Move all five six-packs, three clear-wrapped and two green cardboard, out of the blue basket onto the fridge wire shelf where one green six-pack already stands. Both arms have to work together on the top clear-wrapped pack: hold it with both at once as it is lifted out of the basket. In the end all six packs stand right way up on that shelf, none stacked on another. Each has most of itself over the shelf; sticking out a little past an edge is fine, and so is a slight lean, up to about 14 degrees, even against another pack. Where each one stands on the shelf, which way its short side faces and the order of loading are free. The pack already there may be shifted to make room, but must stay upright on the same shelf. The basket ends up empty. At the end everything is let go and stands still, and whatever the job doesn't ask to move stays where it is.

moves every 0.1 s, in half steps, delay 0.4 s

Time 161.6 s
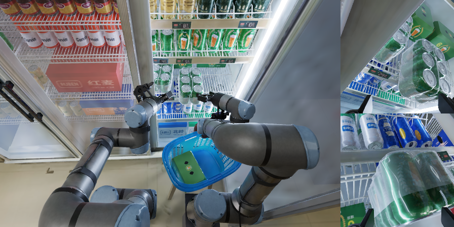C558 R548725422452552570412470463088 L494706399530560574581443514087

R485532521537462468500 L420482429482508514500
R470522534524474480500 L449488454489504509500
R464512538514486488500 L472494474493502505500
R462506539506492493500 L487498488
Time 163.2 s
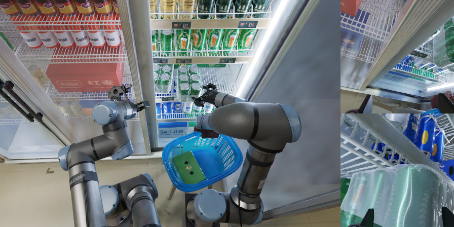C558 R540736434440547564438522425088 L466700377521579558591462519087

R484498567500494500500
R484498567
R485498564500494500500
R485498560
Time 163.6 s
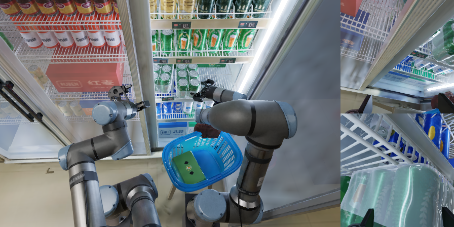C558 R538735442438547563439522424088 L466700377521579558591462519087

R496500538
R507500519
R530500490
R551500466
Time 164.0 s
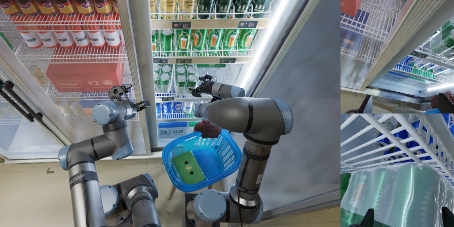C558 R536735449437547562441522423088 L466700377521579558591462519087

R558502457
R559500453
R543500463
R529500475
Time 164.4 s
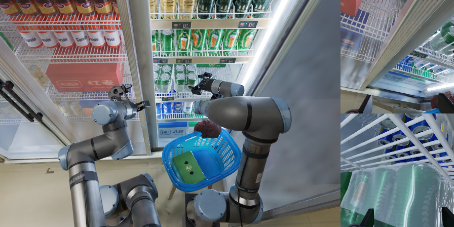C558 R537735452436547561442522422088 L466700377521579558591462519087

R518500486
R510500494
R505500496
hold
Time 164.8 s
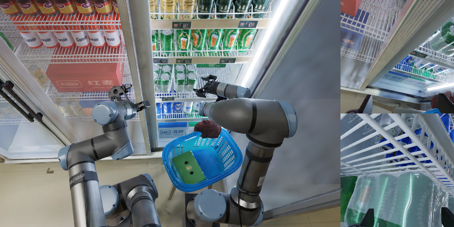C558 R543735447436547561442522422088 L466700377521579558591462519087

hold
hold
hold
hold
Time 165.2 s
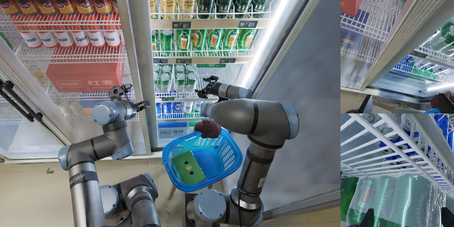C558 R545735446436547561442522422088 L466700377521579558591462519087

R501498487
R502496473
R507490443 L500500500
R511486416 L500500500
R524480378495506498500 L510512494497496499500
R534478348488510496500 L521522487496492500500
R556484333467524494500 L553558466489476500500
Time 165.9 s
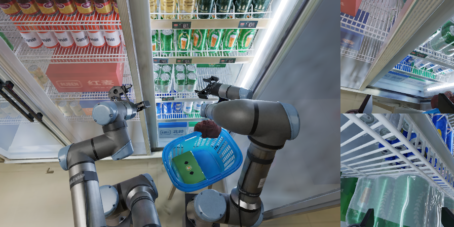C558 R545735444436547561442522422088 L466700377521579558591462519087

R574492326449536492500 L582590447483462500500
R589500330433548490500 L608618431477450503500
R598506337424554488500 L625636419475442503500
R604510341420558483500 L635644413476436505500
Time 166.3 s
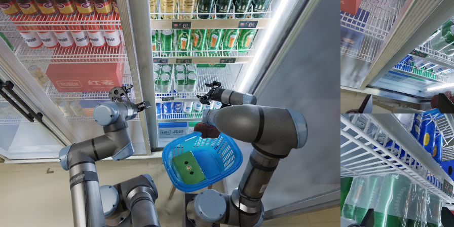C558 R547732431437549561441521422088 L467701376520579558590462520087

R608512344419558481500 L638648410480434508500
R608512346419560476500 L642650408482434509500
R611510347422558473500 L644652407484434513500
R610510350425558468500 L644652407486436514500
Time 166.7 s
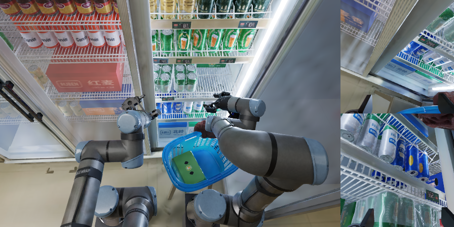C558 R557731412450566557428505431088 L479714369510584553585465540087

R611508352426556465500 L644652407489436515500
R604526361432550465500 L633662414491442515500
R597542372438544465500 L622672418493446516500
R573586404455532473500 L594688438496458512500
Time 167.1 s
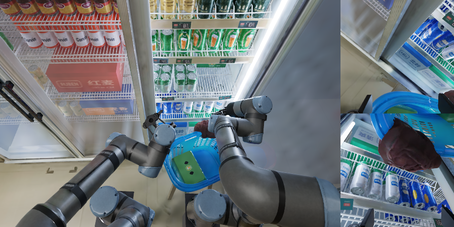C558 R570733394469586540413492451088 L496733358493589544571473565087

R555626433468522480500 L566700454497470510500
R534648461482514488500 L539694474500482506500
R519660477489508494500 L522684485499490503500
R512642487495504498500 L509654490
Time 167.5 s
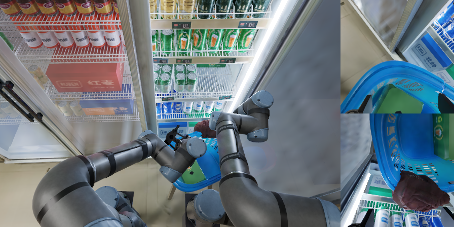C558 R582737377489598518404494473088 L512752348478591536554481582087

R506622493 L501628493
R505584496 L500588496
R503554497 L499556496
R501530497 L499532498
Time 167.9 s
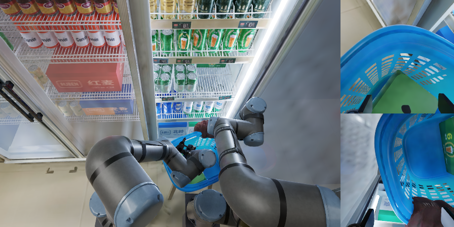C558 R587750371496600509402497480088 L519772345472590533546483587087

R502516499 L499516498
R500508500 L499508498
R500504500 L499504498
hold
